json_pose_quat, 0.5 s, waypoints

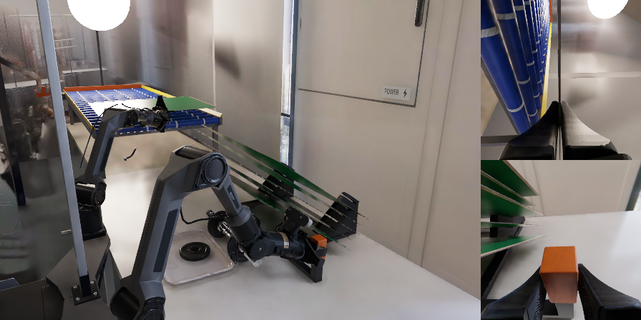R 489 -215 100, 93 5 -36, 3 -100 -6, 32. L 408 794 316, 37 93 3, -1 -3 100, 2. Camera -114 -886 610, 46 84 -29, 87 -48 0
{"right": {"position": [0.489, -0.215, 0.100], "rotation": [0.035, -0.826, 0.003, -0.563], "gripper": 0.032}, "left": {"position": [0.408, 0.794, 0.316], "rotation": [0.135, 0.132, 0.685, 0.704], "gripper": 0.002}}

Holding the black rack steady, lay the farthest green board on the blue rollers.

{"right": {"gripper": 0.000}, "left": {"position": [0.426, 0.834, 0.265], "rotation": [0.135, 0.131, 0.689, 0.700], "gripper": 0.000}}
